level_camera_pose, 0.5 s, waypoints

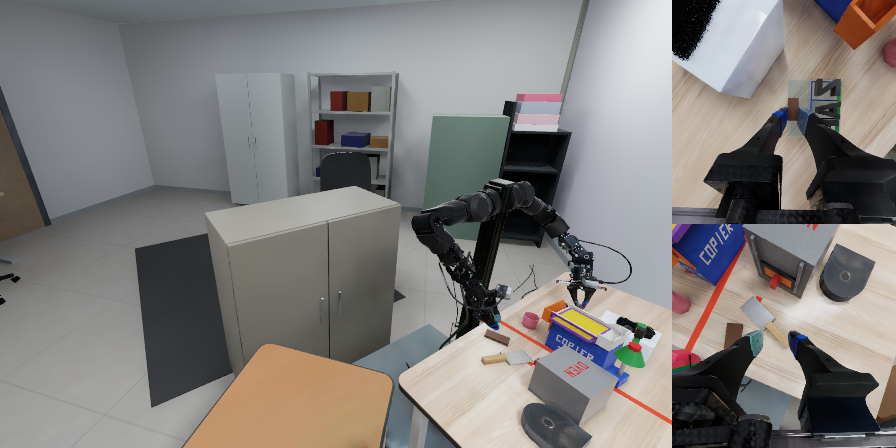R 521 693 819, 55 76 -36, -55 0 -83, 30. L 963 783 1029, -19 82 -54, -94 0 34, 12. Camera 843, 0 39 92, 100 0 0
R630673455555576464445500417030 L741696507481582446406500534012

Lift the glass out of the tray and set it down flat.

L741699507480582447406500535000
